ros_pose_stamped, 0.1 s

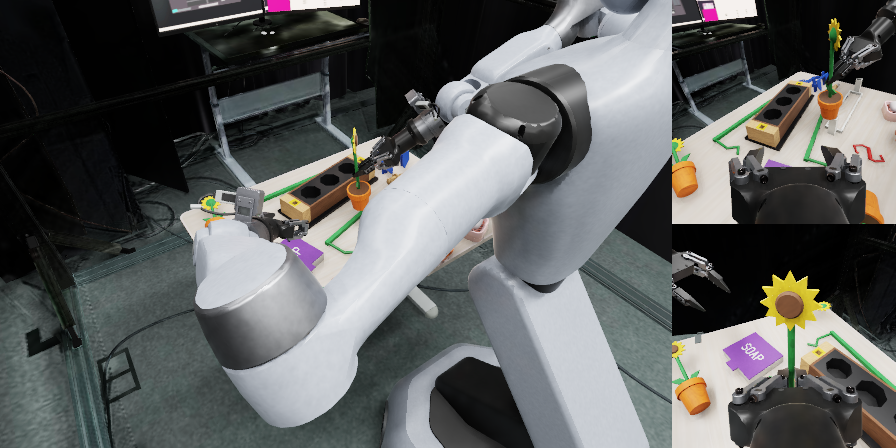R 447 87 201, 37 71 -60, 90 -44 4, 8. L 387 312 207, 55 -66 -51, -77 -63 -2, 77. Camera -252 611 825, 62 -41 -67, -56 -83 -1
right_pose: {position: {x: 0.4470, y: 0.0873, z: 0.2010}, orientation: {x: -0.753, y: -0.481, z: -0.390, w: 0.223}}
right_gripper: {position: 0.0084}
left_pose: {position: {x: 0.3865, y: 0.3121, z: 0.2073}, orientation: {x: 0.785, y: -0.376, z: 0.449, w: 0.205}}
left_gripper: {position: 0.0774}

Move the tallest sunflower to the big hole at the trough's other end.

right_pose: {position: {x: 0.4740, y: 0.0964, z: 0.2022}, orientation: {x: -0.780, y: -0.425, z: -0.412, w: 0.204}}
right_gripper: {position: 0.0000}
left_pose: {position: {x: 0.3870, y: 0.3284, z: 0.2102}, orientation: {x: 0.799, y: -0.342, z: 0.455, w: 0.195}}
left_gripper: {position: 0.0780}
